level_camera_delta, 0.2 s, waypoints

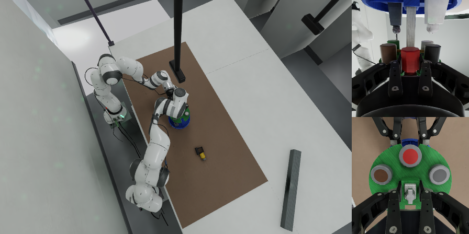R 29 1205 430, 0 100 -1, 93 0 36, 33. L 8 1242 482, 37 2 -93, 93 2 37, 35. Camera 1453, 0 95 31, 100 0 0

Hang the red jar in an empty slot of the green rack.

R496504507501500501467 L503501489503502496466
